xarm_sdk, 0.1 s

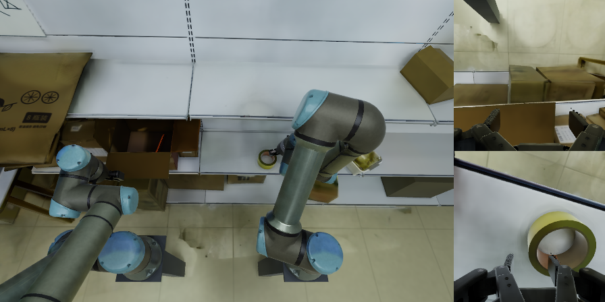R 532 -287 73, 30 9 -95, -26 96 1, 48. L 279 463 305, 20 15 -97, -3 99 15, 88. Camera -80 9 1193, 48 -2 -87, 0 -100 2
right.set_servo_cartesian([532.4, -286.8, 72.7, 179.6, 18.4, -164.8])
right.set_gripper_position(462)
left.set_servo_cartesian([279.4, 462.8, 305.5, 171.3, 11.7, 180.0])
left.set_gripper_position(850)

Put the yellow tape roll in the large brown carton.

right.set_servo_cartesian([528.3, -283.2, 40.6, 179.6, 18.2, -164.9])
right.set_gripper_position(466)
left.set_servo_cartesian([279.3, 463.0, 305.3, 171.3, 11.6, 179.9])
